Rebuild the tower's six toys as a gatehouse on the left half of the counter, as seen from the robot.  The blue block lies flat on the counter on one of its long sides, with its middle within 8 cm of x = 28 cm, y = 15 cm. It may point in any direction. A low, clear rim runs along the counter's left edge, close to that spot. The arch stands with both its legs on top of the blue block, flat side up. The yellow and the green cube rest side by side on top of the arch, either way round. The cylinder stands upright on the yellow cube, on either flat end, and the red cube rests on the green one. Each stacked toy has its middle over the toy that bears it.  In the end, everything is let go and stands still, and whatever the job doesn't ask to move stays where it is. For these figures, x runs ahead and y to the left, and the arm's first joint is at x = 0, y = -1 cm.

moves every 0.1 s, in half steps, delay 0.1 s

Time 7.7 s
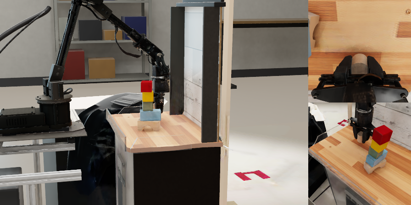C511 R501581610501600500477500597028

R500520503
R498516501
R498512501
R498514501
R498514501
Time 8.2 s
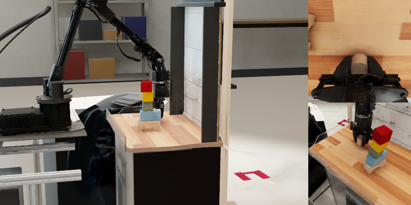C511 R501585611501600500477500597028

R499512496
R500510493
R501508492
R501504494500502500529
R500502497500502500529
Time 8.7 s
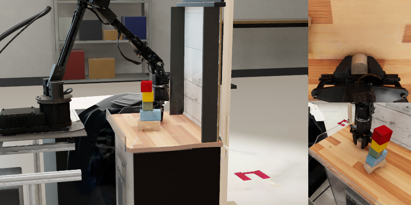C511 R501588610501600500477500597030

R499502498500500500523
R500502500500500500505
R502500499
hold
R500484497
R500468500
R502436499502502499500
